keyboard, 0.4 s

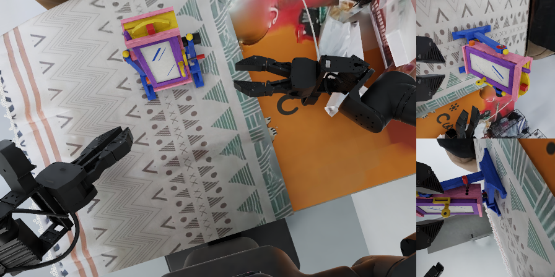R 81 666 150, -99 14 8, -12 -29 -95, 41. L -168 552 3, 42 71 57, 89 -46 -8, 18. Camera 808, 1 100 -1, 100 -1 0

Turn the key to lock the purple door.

L> a6 r2 s6 i1 e1 l1
